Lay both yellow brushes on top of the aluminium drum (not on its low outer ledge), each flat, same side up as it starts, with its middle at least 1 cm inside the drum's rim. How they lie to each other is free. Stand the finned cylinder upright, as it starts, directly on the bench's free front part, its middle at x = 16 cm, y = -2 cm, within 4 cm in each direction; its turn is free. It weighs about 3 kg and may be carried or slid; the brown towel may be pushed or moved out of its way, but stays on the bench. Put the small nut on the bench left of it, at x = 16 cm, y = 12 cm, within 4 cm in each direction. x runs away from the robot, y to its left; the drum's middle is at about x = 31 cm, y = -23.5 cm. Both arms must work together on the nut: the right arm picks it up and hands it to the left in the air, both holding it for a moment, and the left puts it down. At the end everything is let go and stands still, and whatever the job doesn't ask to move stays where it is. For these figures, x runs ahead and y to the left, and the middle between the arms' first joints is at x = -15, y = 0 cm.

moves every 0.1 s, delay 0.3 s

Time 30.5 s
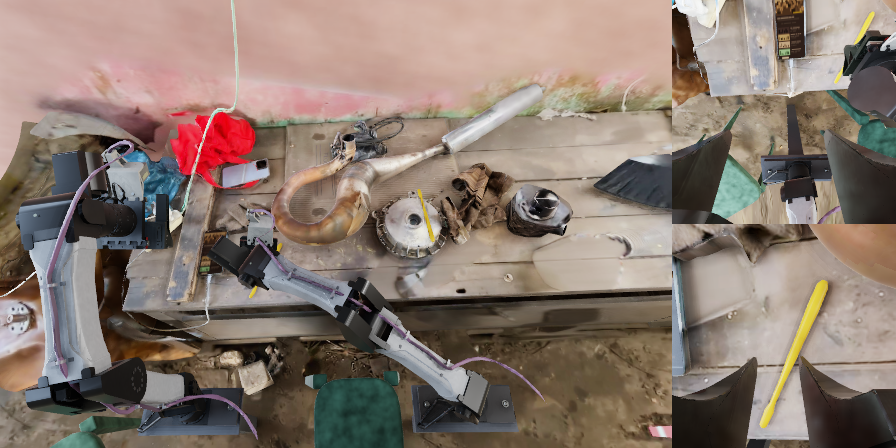C559 R444739366493572569599513496039 L402672347501588548600501497087

R507520501498502497500
R504509500
R503506500
R503506498
R502506498
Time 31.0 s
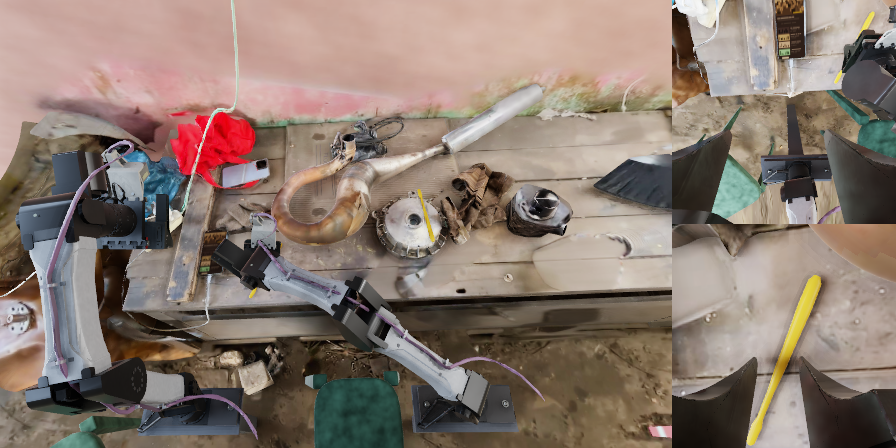C559 R446745366497573568599510494039 L402672347501588548600501497087

R502506497
R502506497
R502506497498499499462
R502506497498499499462
R500505496497499500482
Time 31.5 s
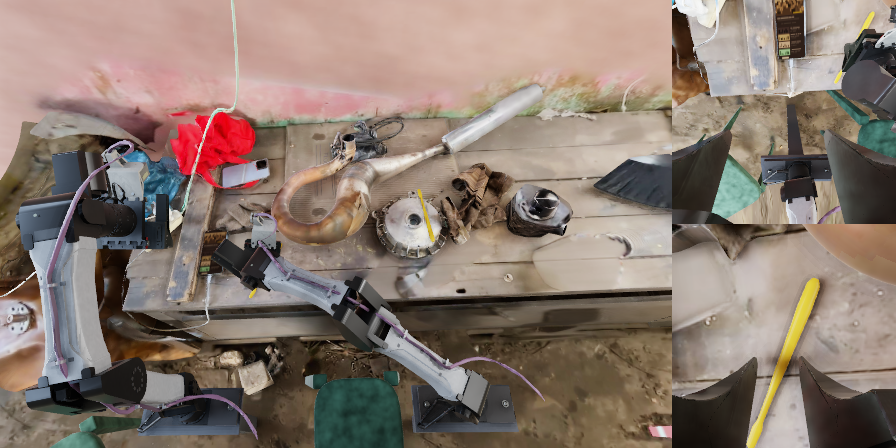C559 R446745367497573569599510494039 L402672347501588548600501497087

R499501495497499500488
R499501495497499500488
R498501496497498501488
R497501496497498501490
R499502495497498500490
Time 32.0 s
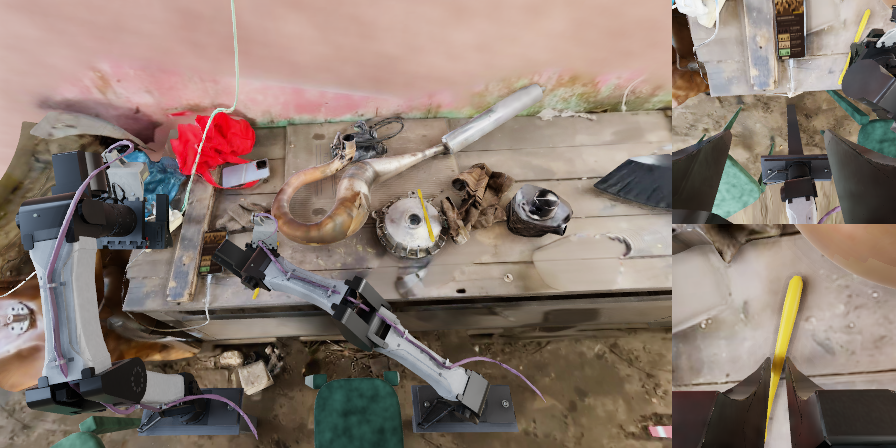C559 R447745367499572569599509493013 L402672347501588548600501497087

R498496482497498500490
R497491469497498500490
R500470463497498500490
R499449459498497500490
R515438469499496503490
R529428485502497508490
R548429497504497509490
